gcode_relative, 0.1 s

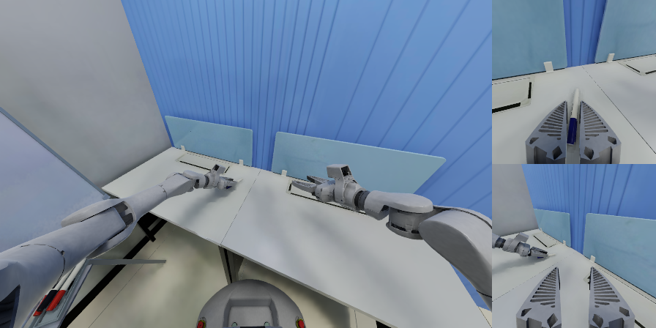R 520 -231 230, 82 34 -46, 38 -92 0, 75. L 733 99 29, 60 -54 -59, -66 -75 0, 31. Base. Camera 54 23 664, 81 -1 -59, -1 -100 0

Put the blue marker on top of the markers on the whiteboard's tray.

T1 G91 G1 X0.0 Y0.0 Z0.0 A0.0 B0.0 C0.0 S76.2
T2 G91 G1 X0.0 Y-0.3 Z-2.1 A0.0 B0.0 C0.0 S30.5
